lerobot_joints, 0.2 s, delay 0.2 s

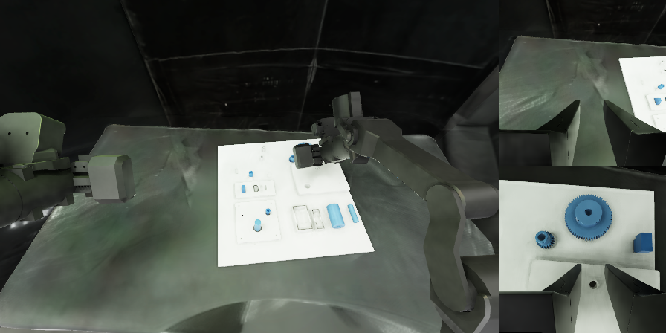R joints 5 129 106 -37 -4 -6, 549 -194 61, 48 10 -87, 20 -98 -1, 21. L joints 1 70 73 -45 1 -1, 352 253 267, 75 0 -66, 2 -100 2, 21. Camera 153 -3 551, 59 2 -81, 2 -100 -1
{"right_j1.pos": 4.6, "right_j2.pos": 129.2, "right_j3.pos": 105.8, "right_j4.pos": -37.4, "right_j5.pos": -3.7, "right_j6.pos": -5.8, "right_grip.pos": 24, "left_j1.pos": 1.3, "left_j2.pos": 70.2, "left_j3.pos": 73.2, "left_j4.pos": -44.6, "left_j5.pos": 1.2, "left_j6.pos": -1.1, "left_grip.pos": 25}

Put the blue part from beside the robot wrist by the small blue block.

{"right_j1.pos": -1.4, "right_j2.pos": 134.8, "right_j3.pos": 113.7, "right_j4.pos": -38.4, "right_j5.pos": -4.7, "right_j6.pos": -7.6, "right_grip.pos": 25, "left_j1.pos": 1.3, "left_j2.pos": 70.2, "left_j3.pos": 73.2, "left_j4.pos": -44.6, "left_j5.pos": 1.2, "left_j6.pos": -1.1, "left_grip.pos": 25}
